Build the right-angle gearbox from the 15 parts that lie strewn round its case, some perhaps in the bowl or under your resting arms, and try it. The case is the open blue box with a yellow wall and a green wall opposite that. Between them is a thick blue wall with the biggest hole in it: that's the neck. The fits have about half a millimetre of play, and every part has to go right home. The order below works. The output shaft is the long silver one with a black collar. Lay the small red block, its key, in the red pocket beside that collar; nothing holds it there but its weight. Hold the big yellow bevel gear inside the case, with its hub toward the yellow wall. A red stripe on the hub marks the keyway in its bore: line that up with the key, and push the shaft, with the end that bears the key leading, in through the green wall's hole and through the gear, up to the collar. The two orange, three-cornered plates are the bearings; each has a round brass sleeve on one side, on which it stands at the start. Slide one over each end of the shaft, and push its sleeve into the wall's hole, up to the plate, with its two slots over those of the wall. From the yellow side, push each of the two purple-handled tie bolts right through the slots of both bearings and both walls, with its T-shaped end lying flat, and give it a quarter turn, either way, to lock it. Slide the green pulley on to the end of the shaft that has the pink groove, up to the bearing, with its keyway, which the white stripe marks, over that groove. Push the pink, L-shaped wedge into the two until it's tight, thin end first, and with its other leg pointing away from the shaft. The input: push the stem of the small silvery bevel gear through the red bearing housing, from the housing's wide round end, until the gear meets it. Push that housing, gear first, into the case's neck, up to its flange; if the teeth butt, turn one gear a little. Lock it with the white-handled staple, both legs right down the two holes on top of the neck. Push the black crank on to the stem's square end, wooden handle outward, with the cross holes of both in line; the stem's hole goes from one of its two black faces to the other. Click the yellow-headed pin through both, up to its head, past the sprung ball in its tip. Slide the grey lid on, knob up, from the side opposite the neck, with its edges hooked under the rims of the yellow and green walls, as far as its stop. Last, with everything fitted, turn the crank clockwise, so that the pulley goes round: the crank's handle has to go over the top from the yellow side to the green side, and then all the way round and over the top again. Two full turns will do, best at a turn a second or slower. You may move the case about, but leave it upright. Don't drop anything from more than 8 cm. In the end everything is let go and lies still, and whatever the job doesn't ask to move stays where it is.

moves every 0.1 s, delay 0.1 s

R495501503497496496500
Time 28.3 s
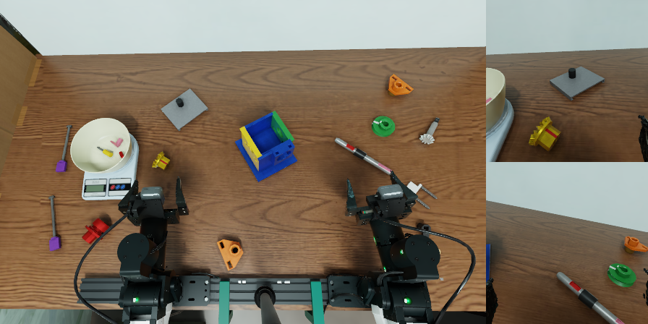C571 R569654295491511599597479511092 L444657295494515599599509505092

R489502506494491492500
R480501512490483483490
R472491515489476477490
R467484518490471474488
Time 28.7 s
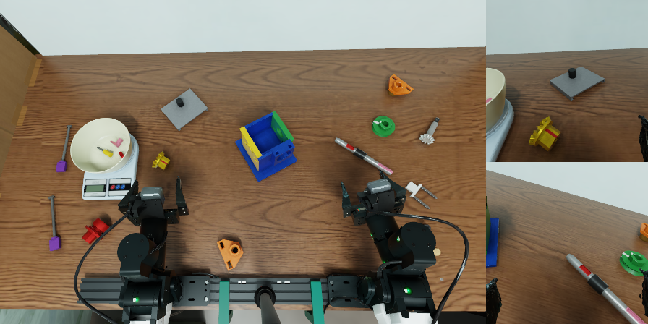C571 R564661298481530594592472528083 L444657295494515599599509505092

R464483519491468472493
R462487519490466472490
R463486520491465472493
R464485522492465472500
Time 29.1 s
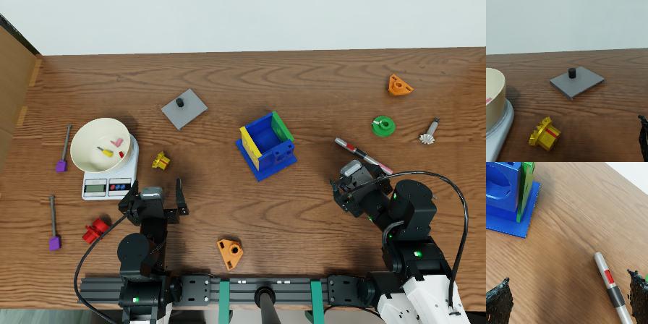C571 R556662302466554577572461558071 L444657295494515599599509505092

R465485523493466473500
R466487525493466473500
R469486527494467473500
R470488528493468473500
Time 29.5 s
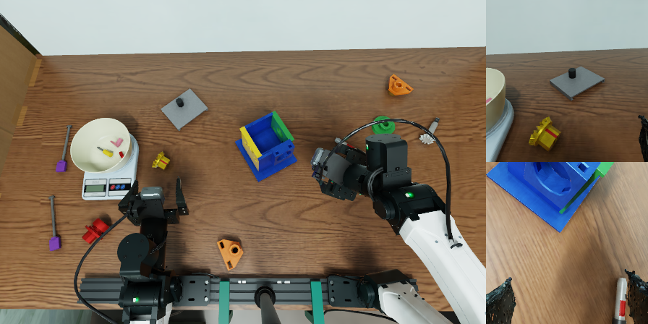C571 R543664307462581544529465589070 L444657295494515599599509505092

R471490529493468474500
R471492530492468474500
R471494530492468475500
R471496530492468475500
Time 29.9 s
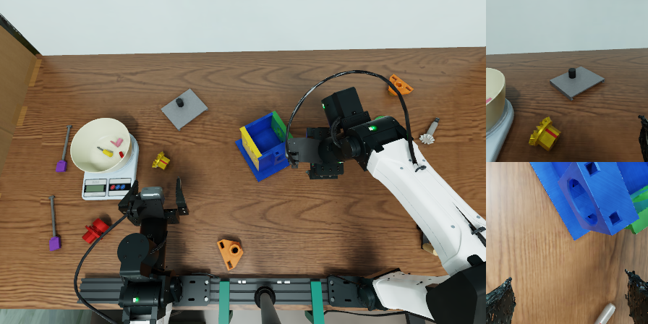C571 R535663312474595518493479598070 L444657295494515599599509505092

R471497530492468476500
R477497527495474481500
R482498523498480486500
R491497516501487491500
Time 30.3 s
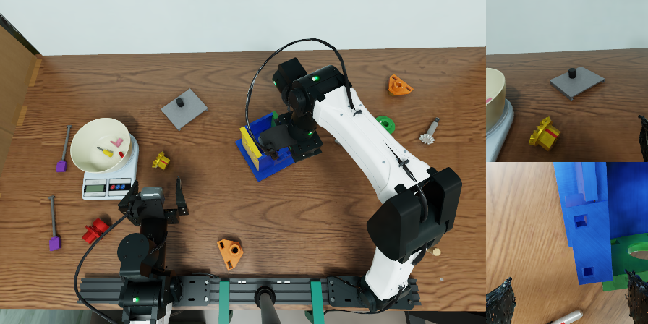C571 R525664318497600497459502591070 L444657295494515599599509505092

R494497513502492496500
R497498508502495498500
R497499507502497499500
R497500505
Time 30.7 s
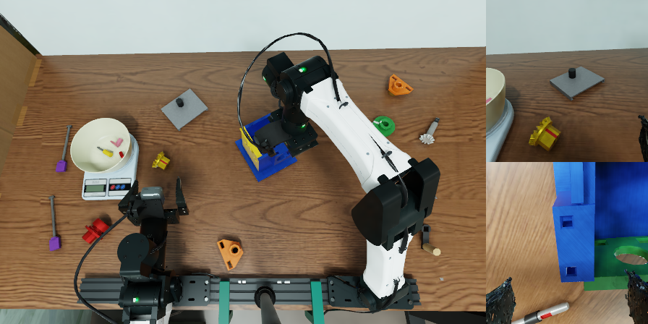C571 R525663320500600498455502589070 L444657295494515599599509505092

R496500505
R496500505
R496500505
R496500505
R496500505
R496500505
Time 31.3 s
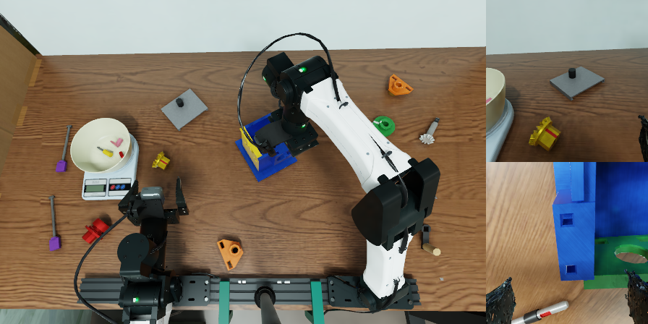C571 R525663321501600498454502589070 L444657295494515599599509505092

R496500503
R496500503
R496500502
R497500502
R497500502
R497500502
R497500502
R497500502
R497500502
R498500502
R498500502
R498500502
R498500502
R498500502
R498500502
R498500502
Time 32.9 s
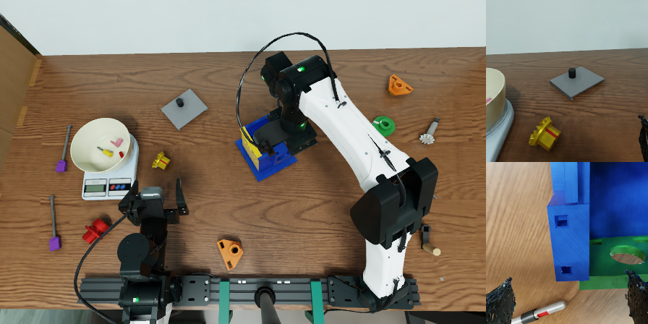C571 R524663321501600499454502589070 L444657295494515599599509505092

hold
hold
hold
hold
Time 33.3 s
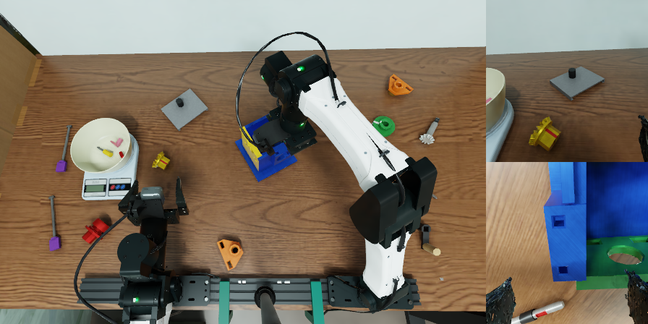C571 R524663322501600499453501588070 L444657295494515599599509505092

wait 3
R500506499
R500511499502500499500
R501520497
R502524494
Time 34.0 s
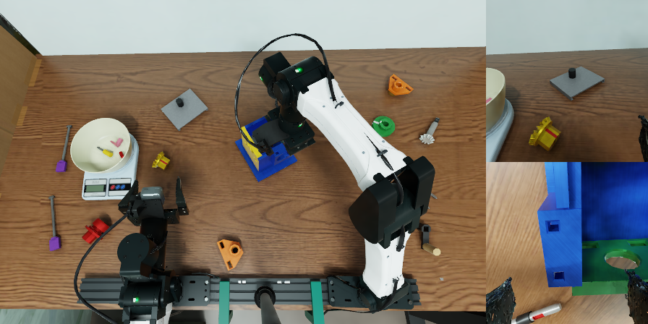C571 R523665322501600500453501588070 L444657295494515599599509505092

R503515494
R504510495
R503508497
R503509497
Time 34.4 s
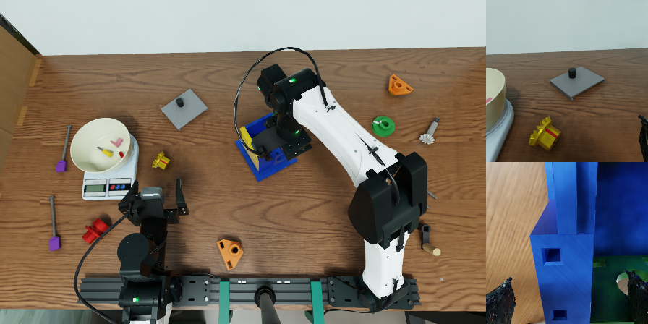C571 R523673321502600499452502588070 L444657295494515599599509505092

R503504496
R503503497
R503504497
R504505497
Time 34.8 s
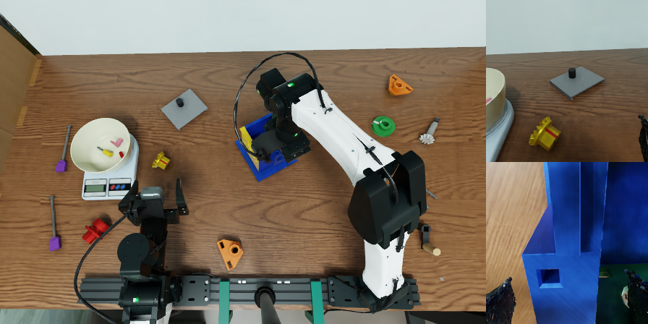C571 R523675321502600499452502588070 L444657295494515599599509505092

R505506497
R506505497501502499489
R506504497501502499489
R507502497501502499494
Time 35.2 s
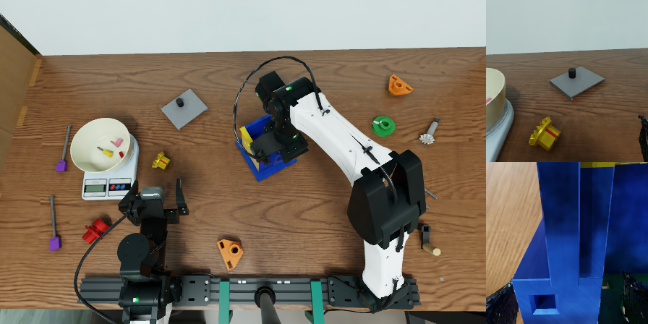C571 R522677321501600499451501587062 L444657295494515599599509505092

R507501497
R507500498
R507499498
R507499498501503499500
R507499498
R508499498501503499500
R508499498501503499500
R507499498
R507499498
R507499498
R508499498501503499500
R508499498501503499500
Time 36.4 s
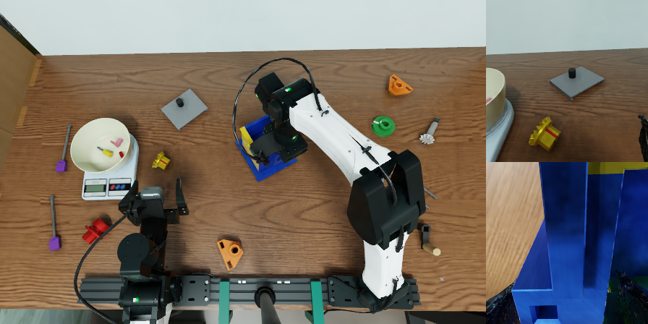C571 R522678321502600499451502587059 L444657295494515599599509505092

R506498499
R506497500502502500500
R506497500502502500500
R506496500502502500500
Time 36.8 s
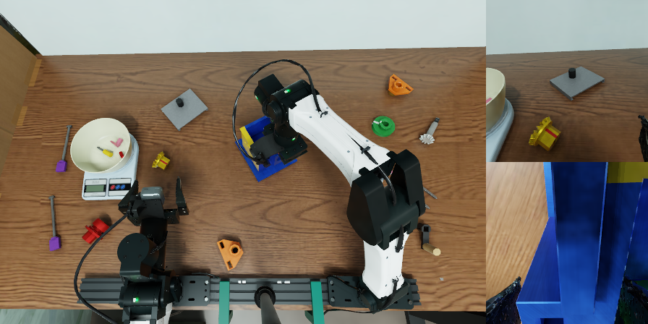C571 R522679320502600499451502587059 L444657295494515599599509505092

R506496500
R506496500
R506496500502502500500
R506495500
R506495500502502500500
R506495500
R506495500
R506495500
R506495500502502500460
R506495500501502500460
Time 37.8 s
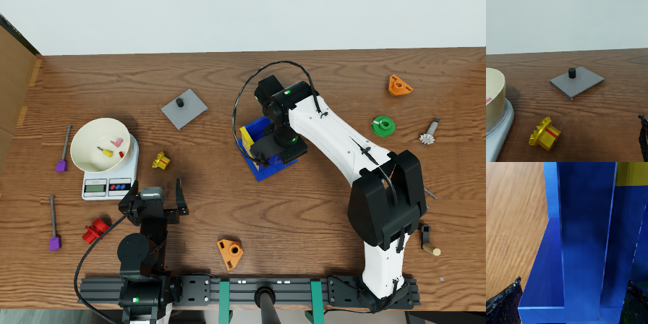C571 R522679320502600499451502587048 L444657295494515599599509505092

R506496501501502500463
R505496501501502500476
R505496501501501500476
R506496501501501500476
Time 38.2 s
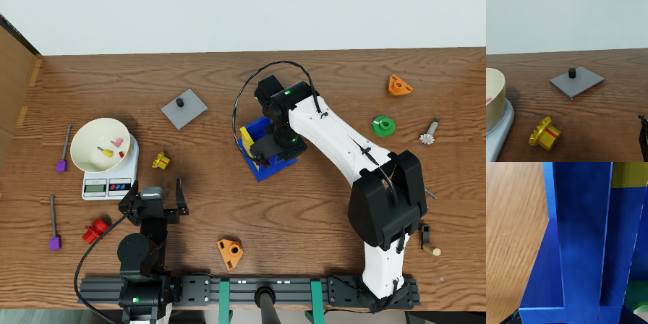C571 R522679320502600499452502588025 L444657295494515599599509505092

R506496501
R505496501
R506496501
R506496501
R505496501
R506496501
R506496501
R506496501
R505495501
R505496501
R505496501
R505496501
R505496501
R505496501
R505494501
R505492501
R505489499501505500490
R503486499502509500490
R502485497502516500490
R501484495502523500490
R502484495502522500490
R501483495502525501490
R500482494502527501490
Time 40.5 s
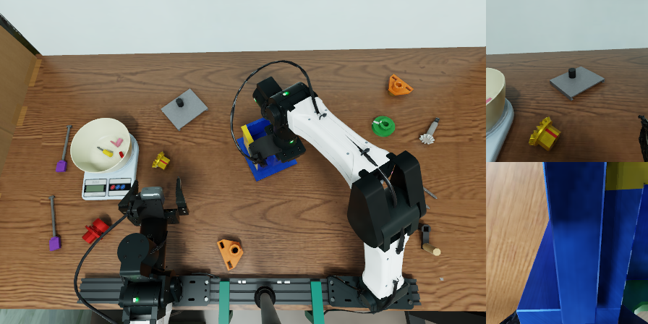C571 R522679319503600499462502592025 L444657295494515599599509505092

R499482494503531501490
R498483494503532501490
R498483495503528501490
R498483497504524501490
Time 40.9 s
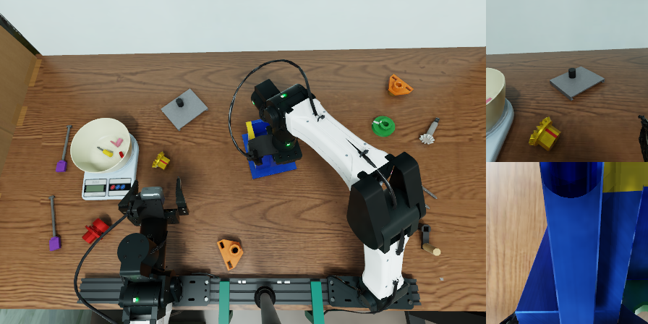C571 R521679317504600497484504599025 L444657295494515599599509505092

R499482499504518501490
R500482500504514501490
R500482501504511501490
R501482502504509501490
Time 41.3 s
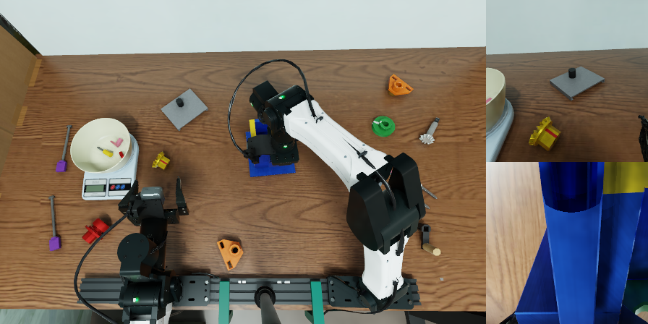C571 R521679316504600496493504600025 L444657295494515599599509505092

R501482502504508501490
R501482502504508501490
R501482502504508501490
R501482502504508501490
R501482502504508501490
R501482502504508501490
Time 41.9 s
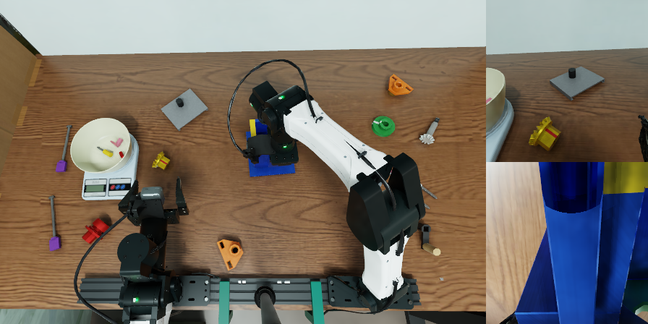C571 R521679316504600496494504600025 L444657295494515599599509505092

R502483503504507501490
R502483504505505502490
R501483505505502502490
R501484505505501502490
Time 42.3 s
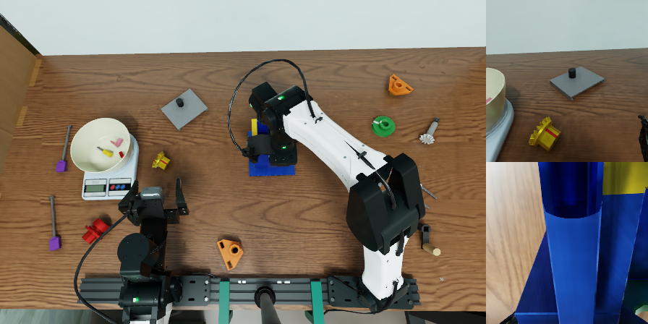C571 R521679315504600496499505600025 L444657295494515599599509505092

R501484505505501502490
R501488504504500501490
R501492504503498501490
R501497504502497501490
R500502503501496500490
R500502503501496500504
R501502503501496500500
R501501503502496500522
R501502503501496500522
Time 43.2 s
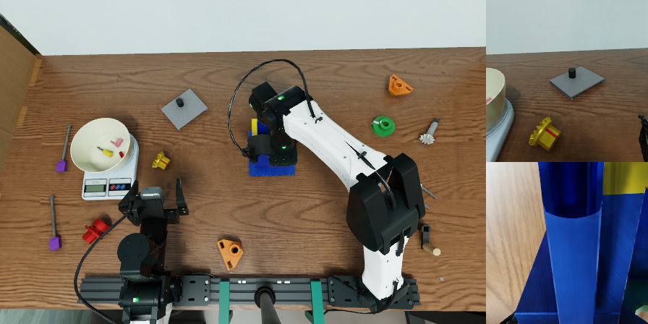C571 R521678315505600497500503600033 L444657295494515599599509505092

R500504501500495501513
R498513499497495500500
R497517498496495500500
R497517498496495500500
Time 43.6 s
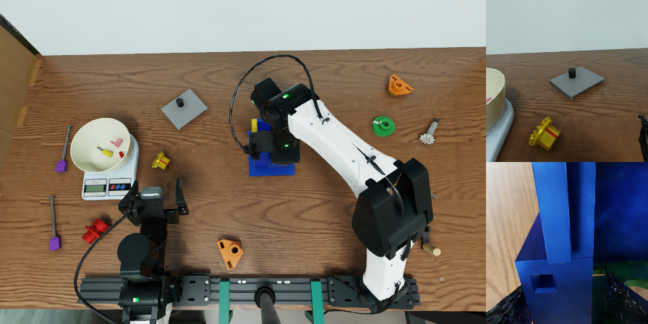C571 R522675317504600501500499600046 L444657295494515599599509505092

R496516497496494500500
R497515497495494500500
R496506497495494501500
R495497498496494501500
R496486501497495502500
R497479504499496504500
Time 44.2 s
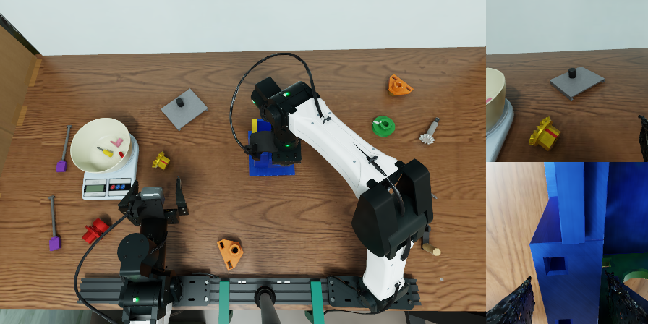C571 R523671315506600498501502600046 L444657295494515599599509505092

R515481504502500511500
R532486502504504517500
R550497496503506522500
R554508492502505524500
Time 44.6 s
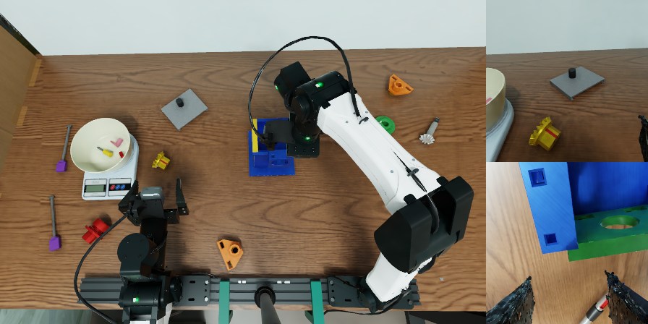C571 R533661317497600507511494599046 L444657295494515599599509505092

R553519490501504526500
R550523490502502527500
R547525490503501528500
R545526492505501529500
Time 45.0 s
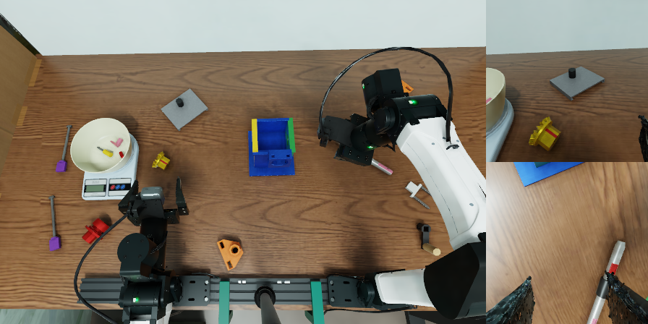C571 R561662314475595519536491593046 L444657295494515599599509505092

R543528494507500530500
R542529496510500530500
R541531497512500530500
R541536499512500530500
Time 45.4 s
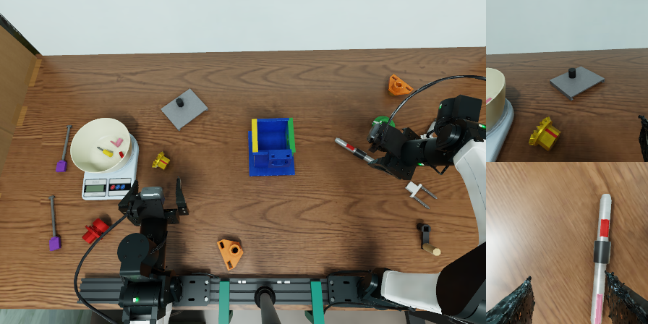C571 R580667311460586531551493586046 L444657295494515599599509505092

R539543500512500529500
R538544501514501528500
R527537504514499522500
R518527508515498516500
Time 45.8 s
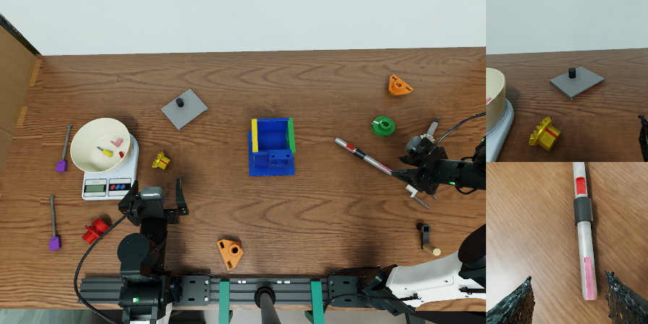C571 R598679308444572540562505579046 L444657295494515599599509505092

R507514512514496510500
R501510512512496507500
R498510510510496506500
R497511508508496506500
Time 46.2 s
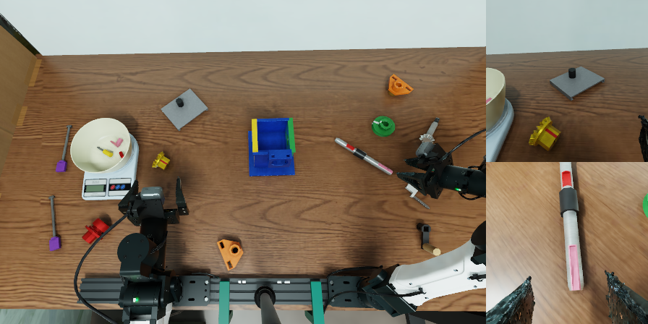C571 R602681309439565546562503578046 L444657295494515599599509505092

R497512507506496505500
R497511507506496505500
R497511507506497505500
R496512506505497505500
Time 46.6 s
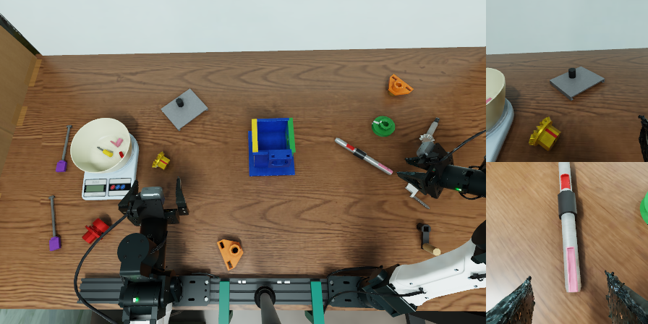C571 R602681309439564546562502578046 L444657295494515599599509505092

R496512506505497505500
R496512506505497505500
R496512506505497505500
R496512506505497505500
R496512506505497505500
R496511505504497505500
R498507504504498503500
